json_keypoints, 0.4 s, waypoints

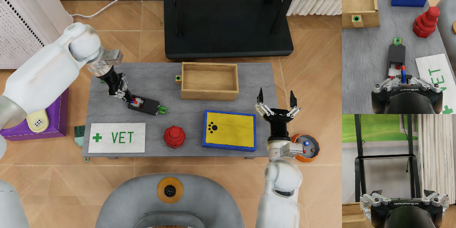R 517 -368 447, 99 -10 1, -10 -99 -5, 101. L 518 149 352, -21 -34 -92, -97 19 15, 10. Camera 155 -4 1198, 34 0 -94, -1 -100 0
{"right": {"points": [397.5, -355.5, 445.7, 522.9, -307.2, 450.4, 510.8, -427.9, 444.3]}, "left": {"points": [542.7, 189.4, 462.0, 503.0, 151.9, 354.1, 532.2, 146.1, 349.6]}}

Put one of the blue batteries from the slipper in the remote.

{"left": {"points": [545.5, 180.8, 447.7, 507.9, 143.6, 339.6, 527.1, 138.7, 336.4]}}
